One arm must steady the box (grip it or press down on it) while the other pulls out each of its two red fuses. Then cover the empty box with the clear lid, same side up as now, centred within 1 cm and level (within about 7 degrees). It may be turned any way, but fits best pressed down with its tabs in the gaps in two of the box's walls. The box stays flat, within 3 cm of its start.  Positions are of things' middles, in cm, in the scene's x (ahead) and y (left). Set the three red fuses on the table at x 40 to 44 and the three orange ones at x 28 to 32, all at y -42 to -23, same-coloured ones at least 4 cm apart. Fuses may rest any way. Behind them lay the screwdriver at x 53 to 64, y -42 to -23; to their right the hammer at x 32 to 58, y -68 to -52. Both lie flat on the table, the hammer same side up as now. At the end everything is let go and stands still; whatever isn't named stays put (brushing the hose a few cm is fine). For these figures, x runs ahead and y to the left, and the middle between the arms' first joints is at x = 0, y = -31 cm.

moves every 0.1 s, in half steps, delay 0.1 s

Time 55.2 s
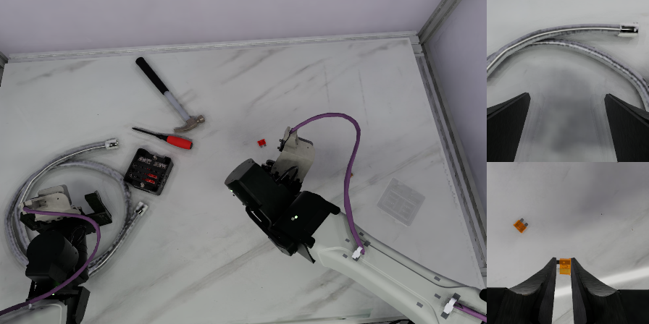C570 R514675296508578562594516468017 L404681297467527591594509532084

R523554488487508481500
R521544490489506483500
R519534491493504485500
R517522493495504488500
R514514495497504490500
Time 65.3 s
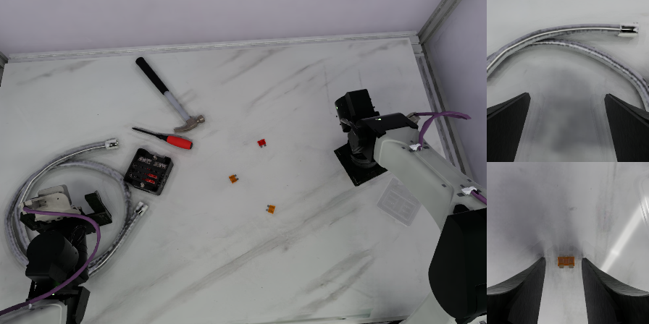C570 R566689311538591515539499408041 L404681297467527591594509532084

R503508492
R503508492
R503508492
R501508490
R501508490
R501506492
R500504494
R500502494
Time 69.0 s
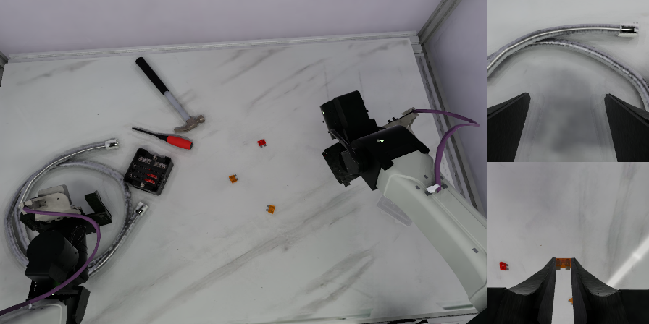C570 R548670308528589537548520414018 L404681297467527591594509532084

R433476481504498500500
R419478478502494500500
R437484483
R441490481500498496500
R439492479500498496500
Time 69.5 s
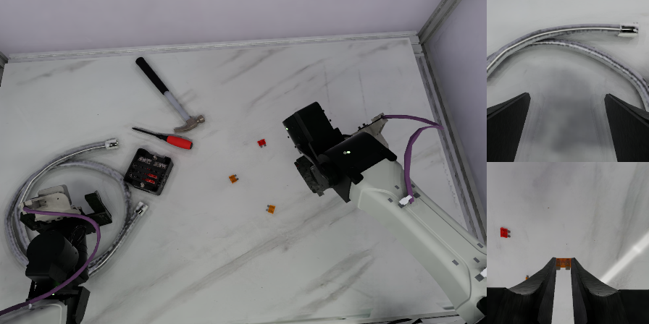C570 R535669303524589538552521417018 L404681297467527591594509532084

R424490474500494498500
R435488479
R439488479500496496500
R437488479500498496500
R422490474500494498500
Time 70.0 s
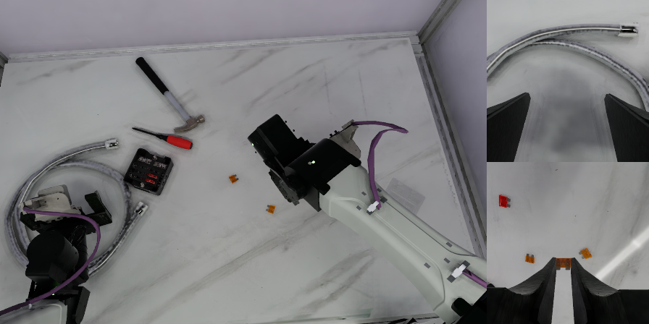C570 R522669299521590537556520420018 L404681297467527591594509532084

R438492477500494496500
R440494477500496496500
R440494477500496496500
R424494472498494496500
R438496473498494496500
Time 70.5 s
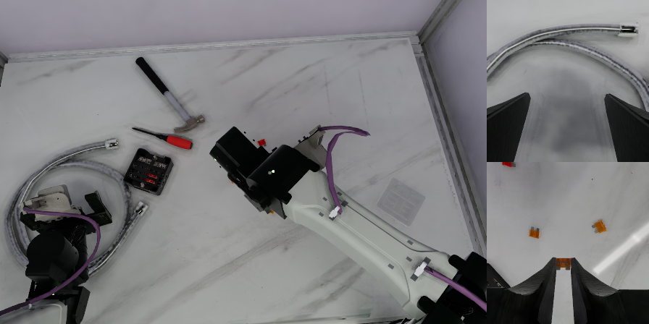C570 R507669294518591538561520423018 L404681297467527591594509532084

R457522479495496490500
R477544482491500485500
R483550485489500483500
R487554485489500483500
R495542488491500485500
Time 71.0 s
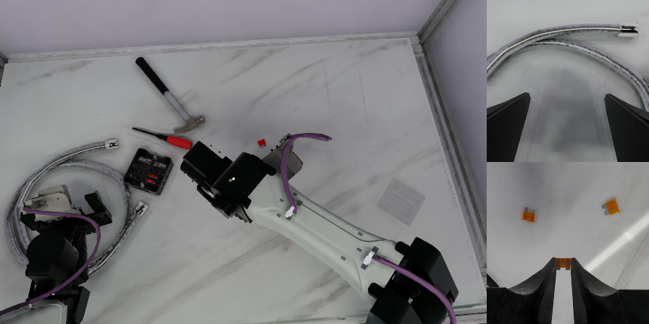C570 R500679291523592532564511424018 L404681297467527591594509532084

R501532492493500487500
R500524494495500490500
R500518494497500490500
R500514494497500490500
R500510494497500492500
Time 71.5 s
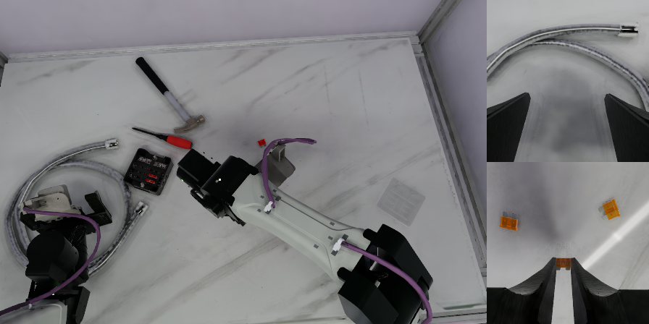C570 R501685290528592528564504424018 L404681297467527591594509532084

R500510494497500492500
R500510494497500492500
R502510494497500490500
R502506494497500492500
R502500494499500492500
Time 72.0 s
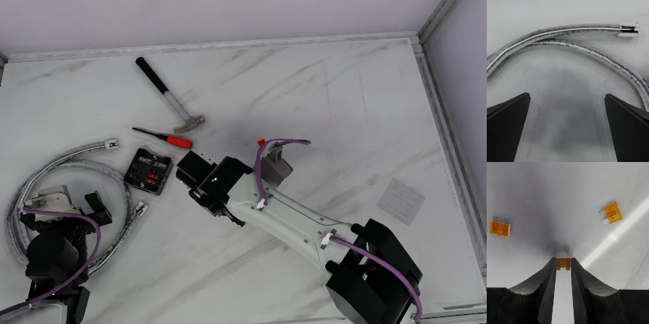C570 R501689290531591526565500424018 L404681297467527591594509532084

R500494494
R500492494
R500492496
R500492496
R500492494
R500492494
R500492496
R500492496
R500492494
R500492494
R500492494
R500492494
R500492494
R500494496
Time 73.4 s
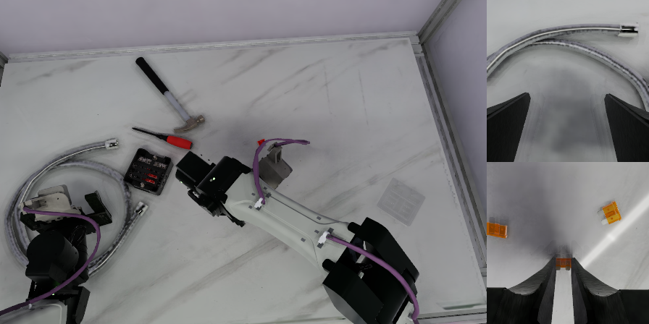C570 R501689290532591526564499423018 L404681297467527591594509532084

R502496498
R504500500
R506500502
R504500504
R504498504
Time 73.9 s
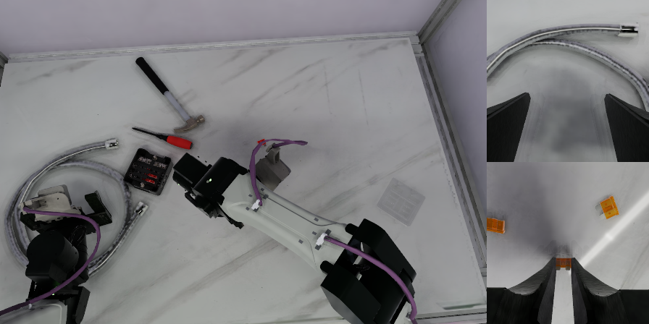C570 R501688289533591525564498424018 L404681297467527591594509532084

R504498504
R504498504
R504498504
R504498504
R502504504
R502510504
R502510504
R502508504
R500506504502500500518
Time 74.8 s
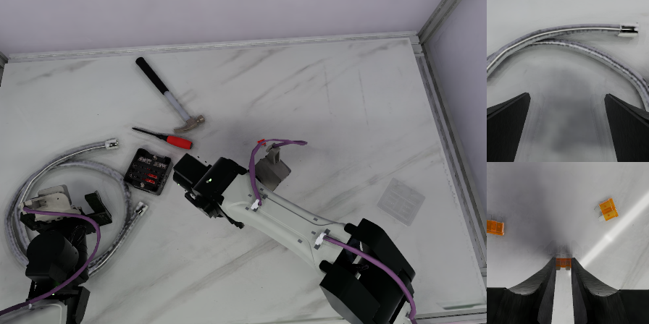C570 R501689289534591525564497424018 L404681297467527591594509532084

R500506504502500500518
R500506504502500500515
R500506504
R500506504
R500506504
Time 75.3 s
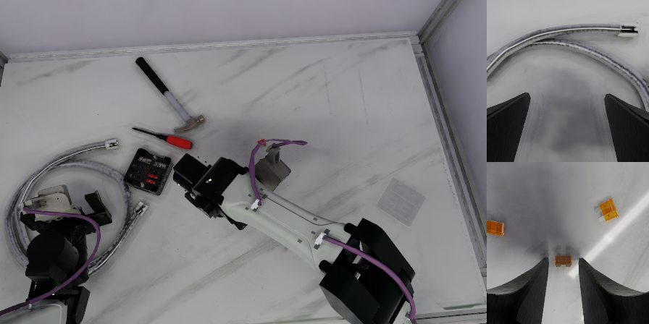C570 R501689289534591526564498424035 L404681297467527591594509532084

R500506502
R498474504505500508500
R496444506511500515500
R491414507516500521500
R489384509522500528500
R485370513524498532500
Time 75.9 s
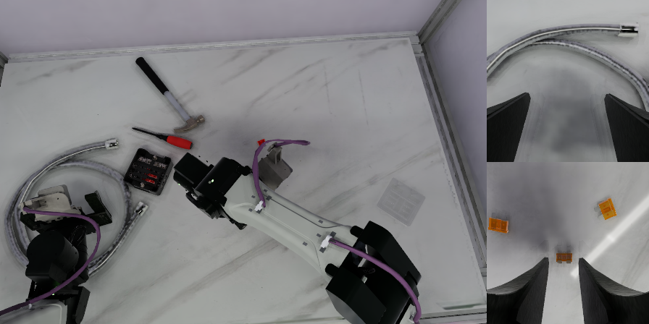C570 R500683290529591529564504424035 L404681297467527591594509532084

R487374511522496530500
R491412511511482519508
R491444511499466508508
R491466515492452501506
R487474513486444501500
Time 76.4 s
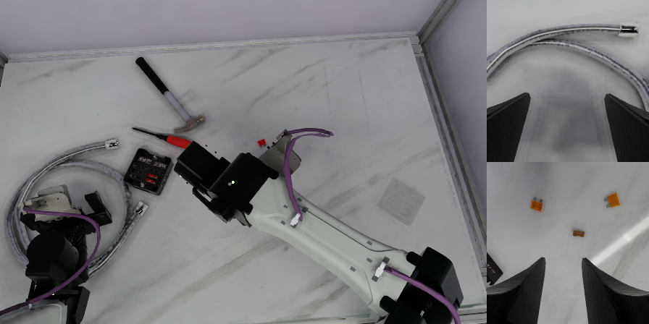C570 R499668291518591538571515431042 L404681297467527591594509532084

R489484513482442499500
R489494511480440496500
R488502505480438496500
R490502501480436496500
R492498503480436496500
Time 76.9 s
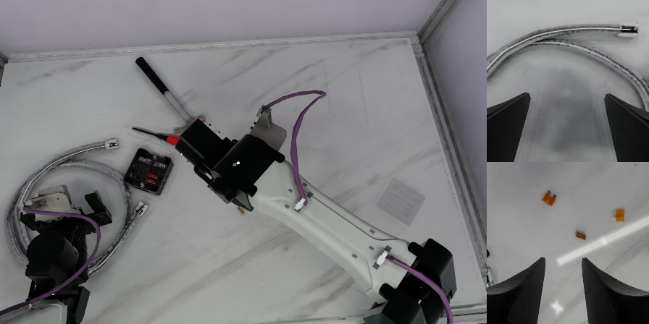C570 R498667295510593534589506455042 L404681297467527591594509532084

R489494507482436499500
R489496507484436499500
R492498505484434499500
R492496503484434501500
R489494507486434503500
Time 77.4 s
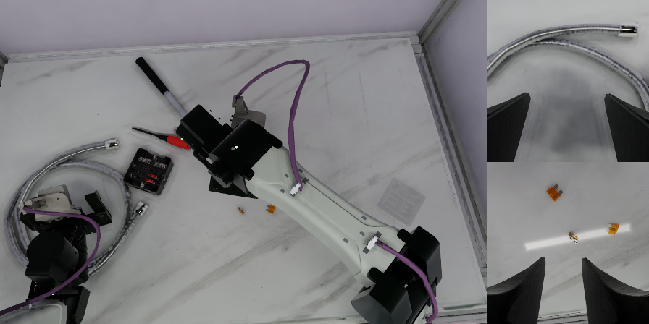C570 R497668297504596528599499488042 L404681297467527591594509532084

R491494507486436503500
R491494507488434505500
R489494507490434505500
R489496507490434505500
R489494509491434507500
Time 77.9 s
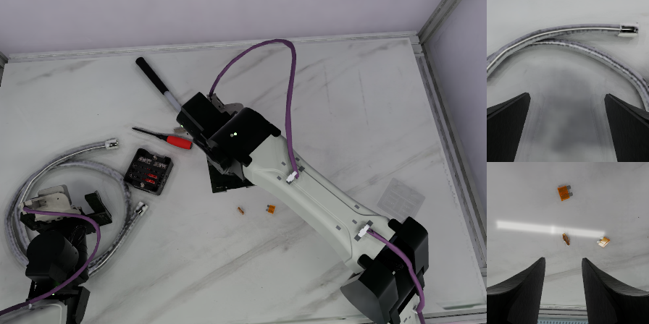C570 R496668299497597523597498522042 L404681297467527591594509532084

R489494509491434509500
R489494509493434510500
R487492511495434512500
R485492511497434512500
R485492511497434514500
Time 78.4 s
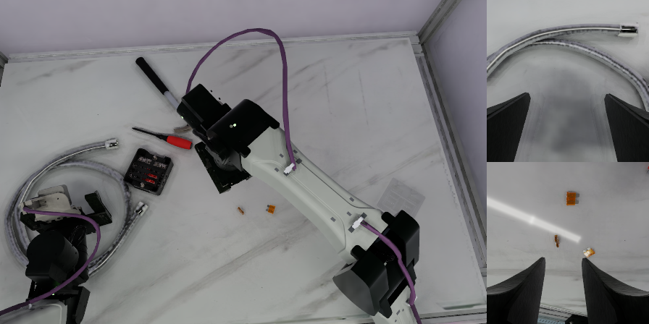C570 R495668301490598518584499555042 L404681297467527591594509532084

R485494513497434514500
R485492513499434516500
R485494513499434516500
R485492513501434516500
R481492513503434518500
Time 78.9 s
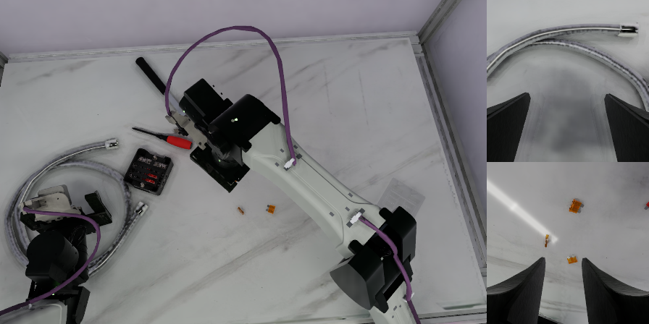C570 R495669303483598512560500580042 L404681297467527591594509532084

R481492515502434520500
R481492515504434520500
R479492514504436522500
R477494516506436523500
R475494516508436525500
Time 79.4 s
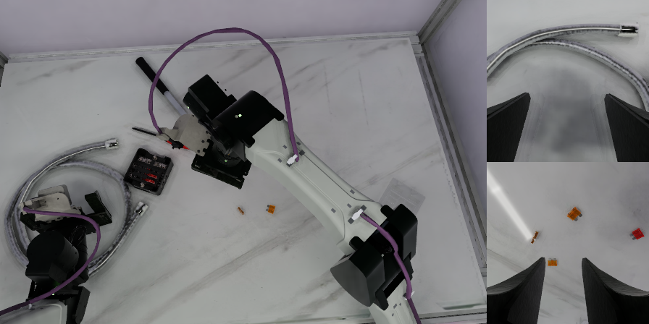C570 R494669305476597507530501596042 L404681297467527591594509532084

R475494516510434527500
R475494516510434527500
R475490516512436529500
R473482518514436531500
R473480516514436533500
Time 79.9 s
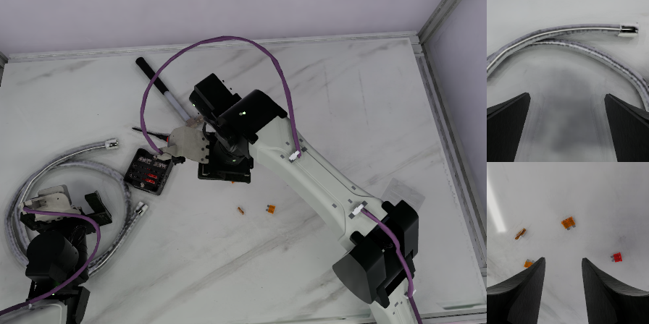C570 R493672307470595500496498600042 L404681297467527591594509532084

R473474514516436533500
R471472514517436535500
R471470512517436535500
R473482510512448533500
R473492508506462529500
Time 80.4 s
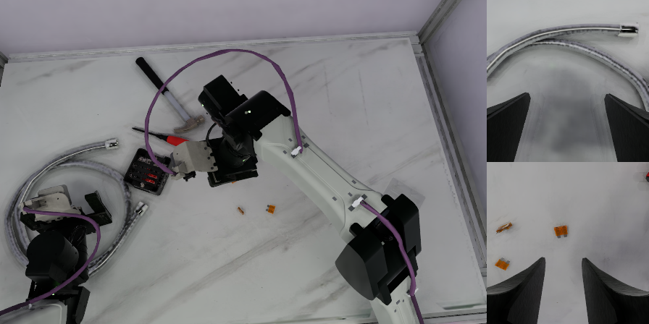C570 R492675308464593494464493593042 L404681297467527591594509532084

R476502504500474522500
R478508500497482518500
R478514498493488515500
R480520496491492513500
R480520496491494513500
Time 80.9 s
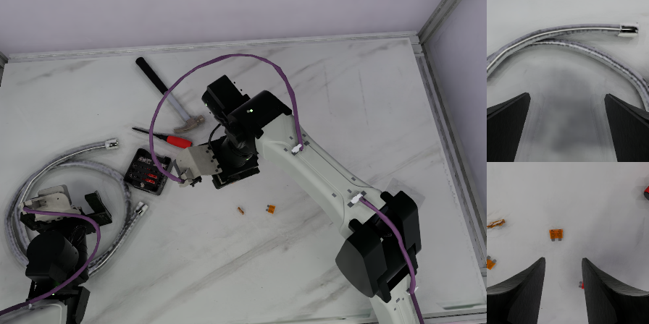C570 R492678309464593490457492590042 L404681297467527591594509532084

R480514496493494515500
R480510498493494515500
R480514498493494515500
R482516497491494513500
R482512497493496514500
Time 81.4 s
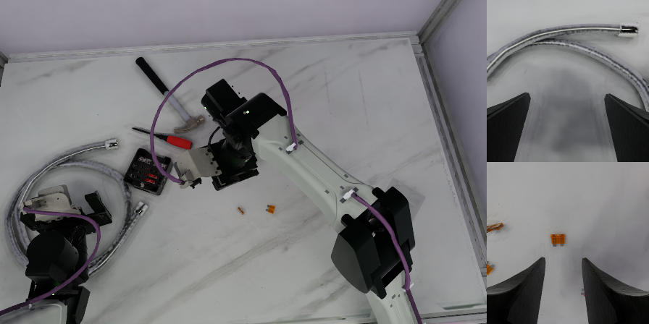C570 R492681309465593488456495590042 L404681297467527591594509532084

R482504499493496515500
R482496499495496516500
R482494499495496516500
R482494499495496516500
R482494499495496516500
R482494499495496516500
R482494499495496516500
R482496499495496516500
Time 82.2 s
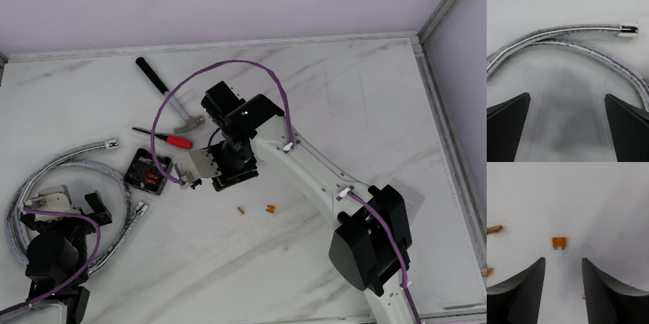C570 R492682308464592487456495590042 L404681297467527591594509532084

R484496499497498514500
R488498499497498510500
R490498497498498506500
R494500496
R494500496
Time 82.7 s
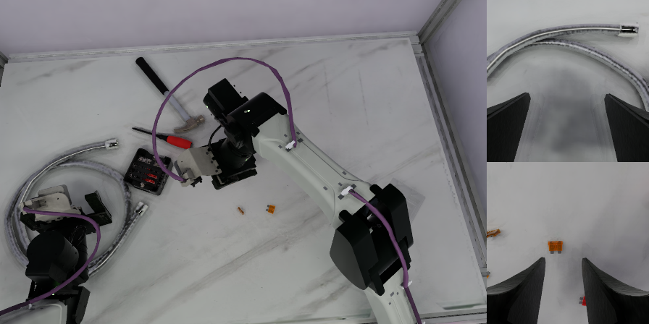C570 R490682309460591486455494589042 L404681297467527591594509532084

R494498496
R494498496
R494498496
R494498496
R494498496
R496498496
R494498496
R494498496
R497512492
R497526488494498502500
R497528486494496502500
R495526486494496502500
R495526488494498502500
R497528486494498502500
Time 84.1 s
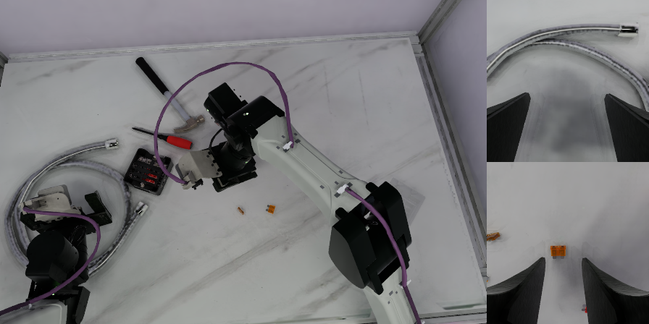C570 R491685308461591484454496589042 L404681297467527591594509532084

R497526488494498500500
R497524488492498499500
R497522490494498500500
R497520492494498500500
R497516492
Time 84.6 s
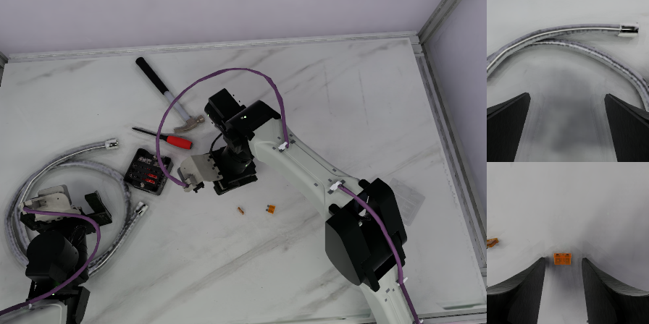C570 R491690307463591482454499589042 L404681297467527591594509532084

R497512492
R497512492
R497512492
R497512492
R497512492
R497512492
R498512494
R498512494
R498512494
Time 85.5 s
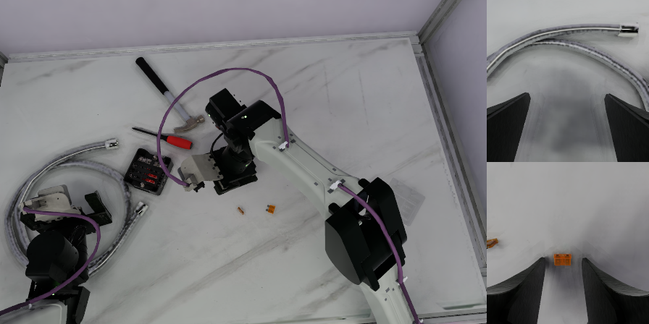C570 R491690307462591481454499589042 L404681297467527591594509532084

R498512494
R498512494
R498512494
R498512494
R498512494
R498512494
R500514494
R500514494496500500500
R500514494
R500514494
R500514494496500498494
R500514494496500498494
R500514494496500498488
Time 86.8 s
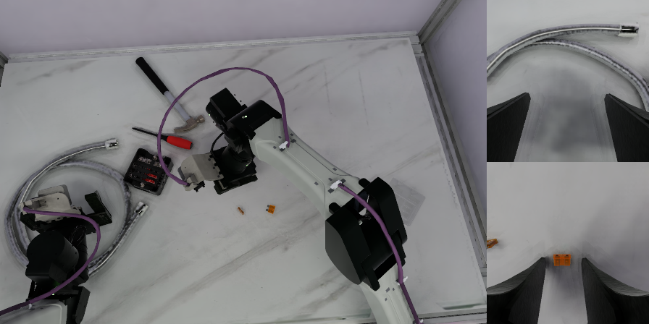C570 R491690307461590481454499589037 L404681297467527591594509532084

R503514492496500496488
R503514492496500496488
R505514492496500496488
R505514492496500496488
R507514492496500494488
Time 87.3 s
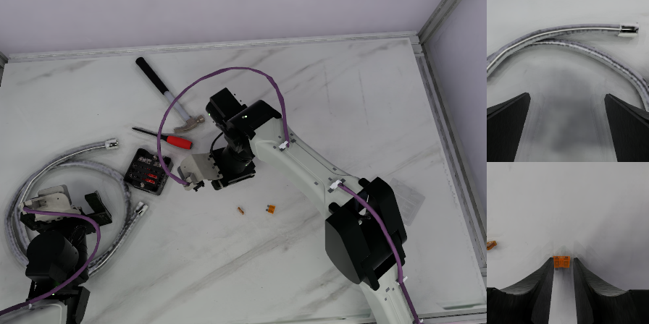C570 R490690307460590481454499589018 L404681297467527591594509532084

R507514492496500494490
R507514492496500494494
R507514492496500494494
R507514492496500494494
R507514492496500494504
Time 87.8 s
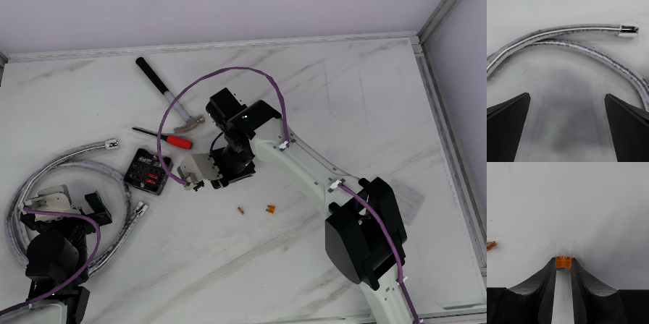C570 R490690307460590481454499589018 L404681297467527591594509532084

R507514492496500494500
R507514492496500494500
R506514494
R504514494
R504514496
R504514496
R504514496
R504514496
R504514496
R504514496
R504514496
R502476500506500500500
R500438504514500507500
R496402506519500511500
R493366508527500516500
R471348484529500520500
R471360484527500518500
R457368457525502518500
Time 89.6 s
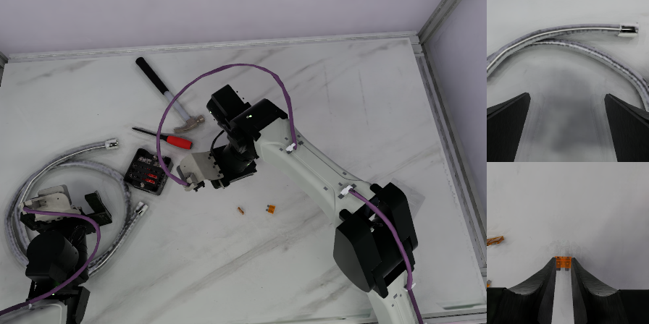C570 R489680305457589485453492588018 L404681297467527591594509532084

R450404448517504515500
R451432436511508511500
R445440436511510511500
R457440459513510511500
R466460473510510507500
